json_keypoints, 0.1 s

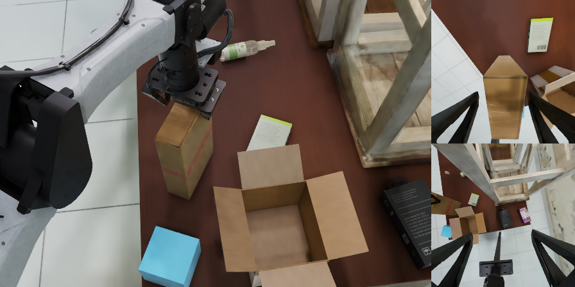R 278 -360 496, 48 0 -88, -1 -100 0, 98. L 450 62 215, 7 -2 -100, -37 -93 -1, 80. Camera 0 -4 850, 51 2 -86, 1 -100 -1
{"right": {"points": [220.3, -359.7, 601.1, 278.2, -300.9, 495.8, 277.5, -419.1, 495.8]}, "left": {"points": [441.4, 64.7, 334.5, 431.6, 15.6, 214.5, 469.0, 108.0, 215.1]}}

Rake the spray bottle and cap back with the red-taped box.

{"left": {"points": [445.6, 62.4, 319.6, 432.4, 14.3, 199.6, 469.7, 106.7, 199.8]}}
